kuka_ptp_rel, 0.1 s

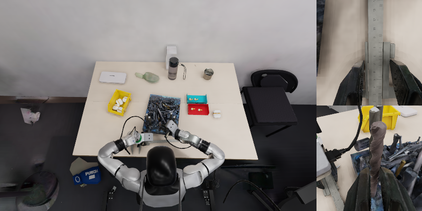R joints -50 -66 43 -28 71 20 0, 303 -17 140, 53 79 -31, 83 -56 -1, 11. L joints -75 65 -74 -19 -37 45 -43, 241 90 15, 0 -36 -93, -100 1 0, 29. Camera -29 12 1076, 45 -2 -89, -6 -100 -1

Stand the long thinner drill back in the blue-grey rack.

R: PTP_REL {A1 0.61, A2 0.39, A3 0.39, A4 0.34, A5 -0.81, A6 -0.52, A7 0.07}
R: GRIP(0.0)
L: GRIP(0.0)
